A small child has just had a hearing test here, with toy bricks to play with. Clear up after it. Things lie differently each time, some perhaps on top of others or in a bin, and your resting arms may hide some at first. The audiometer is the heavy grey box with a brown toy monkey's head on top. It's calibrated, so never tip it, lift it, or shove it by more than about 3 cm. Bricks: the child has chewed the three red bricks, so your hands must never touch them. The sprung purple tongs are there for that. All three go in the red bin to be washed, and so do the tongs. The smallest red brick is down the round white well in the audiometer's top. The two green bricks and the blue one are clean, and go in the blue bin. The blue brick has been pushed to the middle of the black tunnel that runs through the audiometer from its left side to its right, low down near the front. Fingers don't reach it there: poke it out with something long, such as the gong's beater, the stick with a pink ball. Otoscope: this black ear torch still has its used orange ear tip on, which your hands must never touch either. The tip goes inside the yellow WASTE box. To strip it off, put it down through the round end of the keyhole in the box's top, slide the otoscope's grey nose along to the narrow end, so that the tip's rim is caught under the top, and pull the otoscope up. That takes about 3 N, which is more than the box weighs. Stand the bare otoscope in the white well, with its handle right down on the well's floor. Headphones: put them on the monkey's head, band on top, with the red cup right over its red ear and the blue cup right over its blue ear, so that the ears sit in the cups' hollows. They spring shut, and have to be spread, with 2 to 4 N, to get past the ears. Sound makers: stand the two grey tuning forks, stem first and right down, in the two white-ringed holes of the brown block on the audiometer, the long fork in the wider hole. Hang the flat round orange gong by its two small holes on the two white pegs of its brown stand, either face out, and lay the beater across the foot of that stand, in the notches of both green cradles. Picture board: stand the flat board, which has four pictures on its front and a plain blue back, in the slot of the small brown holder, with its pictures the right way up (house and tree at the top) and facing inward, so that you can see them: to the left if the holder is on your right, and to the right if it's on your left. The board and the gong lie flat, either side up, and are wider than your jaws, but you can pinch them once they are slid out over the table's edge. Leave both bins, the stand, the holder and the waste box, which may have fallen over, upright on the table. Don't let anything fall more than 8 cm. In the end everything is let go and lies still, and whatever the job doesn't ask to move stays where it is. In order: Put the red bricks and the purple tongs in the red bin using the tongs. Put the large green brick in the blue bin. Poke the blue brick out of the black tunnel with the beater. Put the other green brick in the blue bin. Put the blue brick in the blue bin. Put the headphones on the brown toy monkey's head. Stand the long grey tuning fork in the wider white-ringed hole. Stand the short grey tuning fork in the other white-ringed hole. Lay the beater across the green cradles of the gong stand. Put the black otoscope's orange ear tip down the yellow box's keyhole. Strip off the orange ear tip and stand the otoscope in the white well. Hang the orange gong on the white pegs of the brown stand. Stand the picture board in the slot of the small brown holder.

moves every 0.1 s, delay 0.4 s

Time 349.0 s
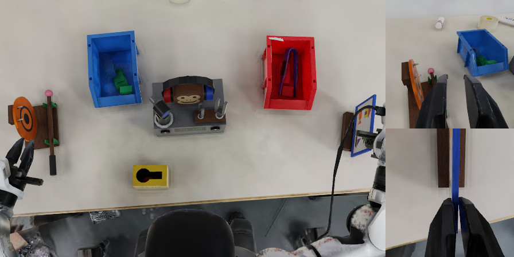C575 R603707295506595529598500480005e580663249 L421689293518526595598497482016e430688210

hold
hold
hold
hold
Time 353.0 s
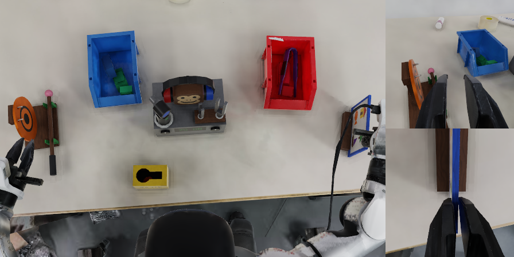C575 R603712296504596526598501481005e578665252 L421689293518526595598497482016e430688210

R500503499499500500514
R499503499499500500513
R500502499499500500509
hold
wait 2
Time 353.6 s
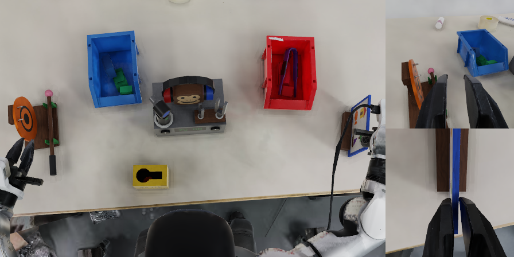C575 R602712296504597526598501481011e578665253 L421689293518526595598497482016e430688210

hold
hold
R500487497
R499476493
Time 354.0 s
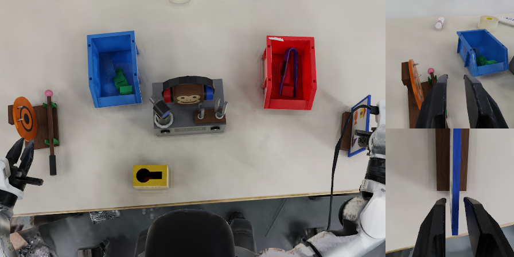C575 R602713296504597525598501482016e578665253 L421689293518526595598497482016e430688210

R498469490
R496469489
R497481492
R499494494
R499502497
hold
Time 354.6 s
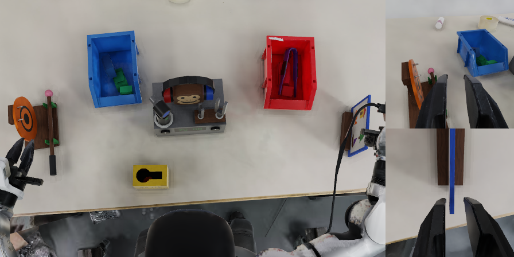C575 R602704295504596527598501481016e579661251 L421689293518526595598497482016e430688210

hold
hold
R496504518510496492500
R491507537520491485500
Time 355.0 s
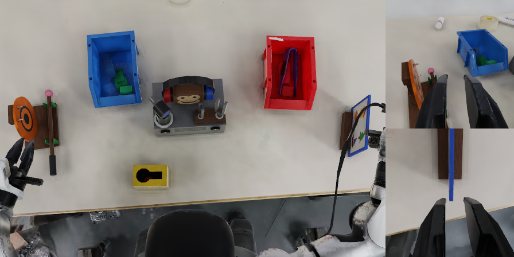C575 R602700293504597526598501481016e579659250 L421689293518526595598497482016e430688210

R480498543531483486500
R477481541539480488500
R478469528540477489500
R475462523540474490500e507513450
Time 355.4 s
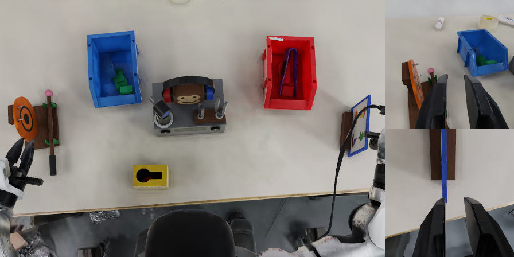C575 R604704293512596526598492483016e580661248 L421689293518526595598497482016e430688210

R477457514538472489500e503510449
R475455509537470489500
R477453502536470486500
R481455494534472482500
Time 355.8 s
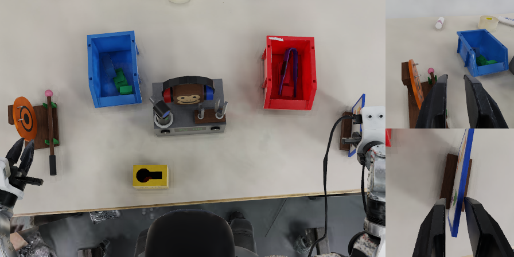C575 R598708300515581556598481501016e584673235 L421689293518526595598497482016e430688210

R480458488532473480500
R480461484530473479500
R486472489520482485500
R494483494510492491500
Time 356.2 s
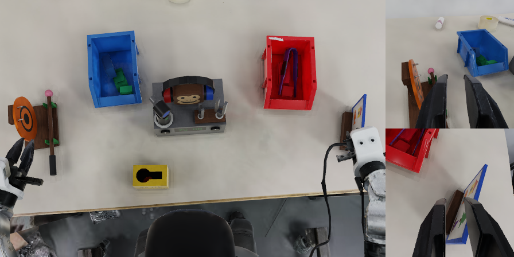C575 R591700299499553585591466522016e583678218 L421689293518526595598497482016e430688210

R500492497503498497500
R502495498
R502494498
R503495498
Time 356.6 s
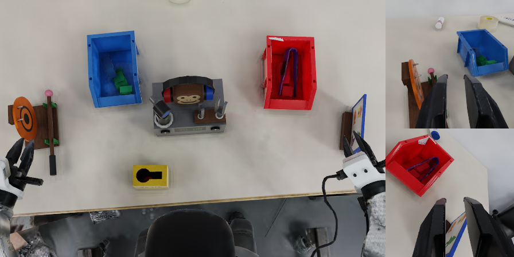C575 R585690295483529594575442531016e579684209 L421689293518526595598497482016e430688210

R502496498
R501498499
hold
hold
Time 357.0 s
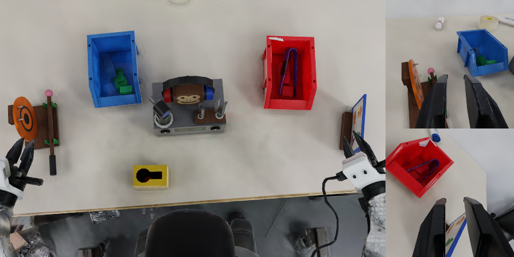C575 R585689295482528594574440531016e579684209 L421689293518526595598497482016e430688210

hold
hold
hold
hold
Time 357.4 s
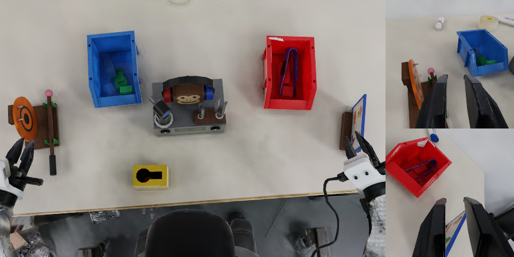C575 R586689295483527595574440531016e579684209 L421689293518526595598497482016e430688210

hold
hold
hold
hold
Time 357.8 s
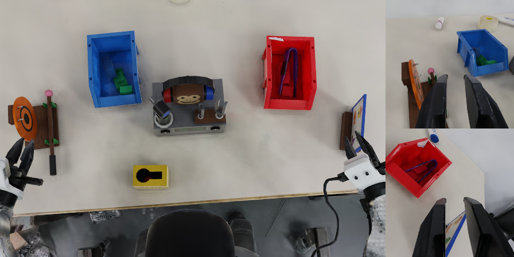C575 R586689295483527595574440531016e579684208 L421689293518526595598497482016e430688210

hold
hold
hold
hold
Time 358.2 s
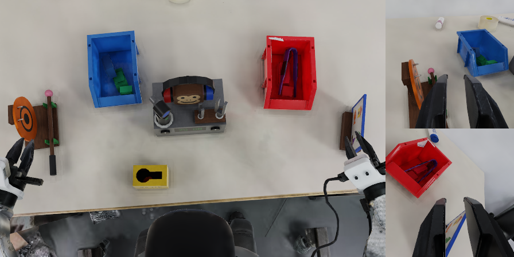C575 R586689295483527595574440531016e579684208 L421689293518526595598497482016e430688210

done
